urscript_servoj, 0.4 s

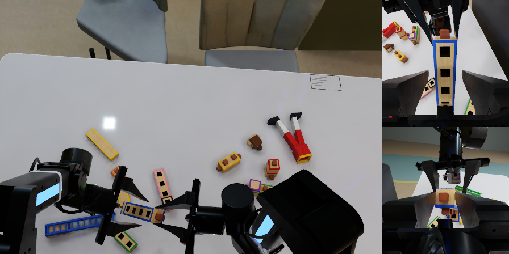R joints 30 112 22 71 -50 154, 240 44 238, 16 97 -17, 98 -14 11, 32. L joints -5 104 48 -32 52 -69, 260 89 204, -7 -76 -65, -92 30 -25, 54. Camera 6 -11 1023, 50 -2 -86, -4 -100 1
servoj([0.5265, 1.9536, 0.3844, 1.2386, -0.8741, 2.6920]) # right
rq_move(156) # right
servoj([-0.0838, 1.8210, 0.8394, -0.5656, 0.9100, -1.2087]) # left
rq_move(90) # left

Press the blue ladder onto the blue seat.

rq_move(253) # right
servoj([-0.1058, 1.8224, 0.8231, -0.5184, 0.9018, -1.2595]) # left
rq_move(217) # left
